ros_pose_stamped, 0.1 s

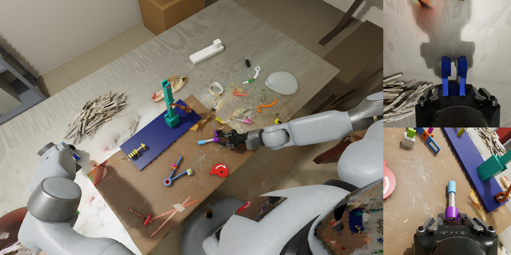R 389 -190 23, 60 46 -65, 80 -27 54, 28. L 741 462 20, 53 16 -83, -29 96 0, 42. Camera 138 129 960, 36 -24 -90, -55 -83 0
right_pose: {position: {x: 0.3891, y: -0.1897, z: 0.0230}, orientation: {x: 0.679, y: 0.604, z: 0.416, w: 0.030}}
right_gripper: {position: 0.0283}
left_pose: {position: {x: 0.7414, y: 0.4619, z: 0.0197}, orientation: {x: -0.143, y: 0.947, z: 0.042, w: 0.285}}
left_gripper: {position: 0.0419}

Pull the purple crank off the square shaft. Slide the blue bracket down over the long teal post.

right_pose: {position: {x: 0.3895, y: -0.1896, z: 0.0233}, orientation: {x: 0.680, y: 0.604, z: 0.416, w: 0.030}}
right_gripper: {position: 0.0000}
left_pose: {position: {x: 0.7414, y: 0.4624, z: 0.0197}, orientation: {x: -0.144, y: 0.947, z: 0.039, w: 0.285}}
left_gripper: {position: 0.0000}
